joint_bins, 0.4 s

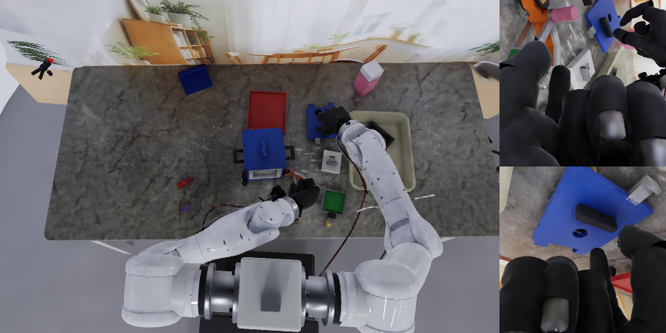R joints -58 -56 49 -68 -57 -13 12, 581 -197 71, 2 41 -91, -100 -5 -4, 22, tips -8 -128 210, -1 -152 198, -25 -123 111, 3 -113 108, 6 -116 93. L joints 77 -75 -26 -101 146 -28 -16, 352 -109 87, 49 19 -85, 33 -94 -3, 12, tips 23 144 192, 30 159 182, -4 137 98, 19 125 96, 23 129 78. Camera -14 32 1277, 34 2 -94, 4 -100 0

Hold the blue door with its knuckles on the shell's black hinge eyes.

135 124 123 135 117 132 130 66 128 128 128 128 128 128 128 128 128 128 128 128 128 128 128 128 128 128 128 128 128 128 40 128 128 128 128 128 128 128 128 128 128 128 128 128 128 128
